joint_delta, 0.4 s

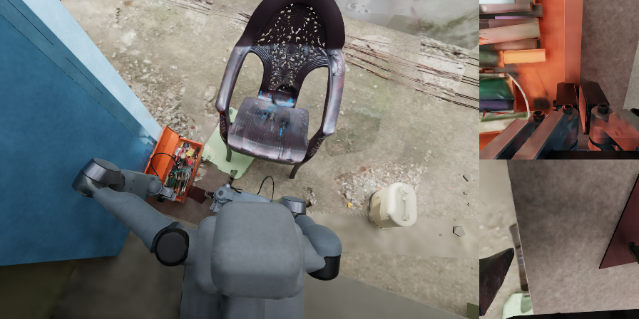R joints -38 90 -57 64 -64 -2 -49, 242 199 -219, 9 30 -95, 26 91 31, 101. L joints 154 31 -43 -90 -18 5 14, 217 463 -136, -7 1 -100, -97 23 7, 4. Camera 55 28 1239, 29 2 -96, 5 -100 0

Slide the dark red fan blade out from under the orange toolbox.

R495502498482497504529500 L500500500500500500500496
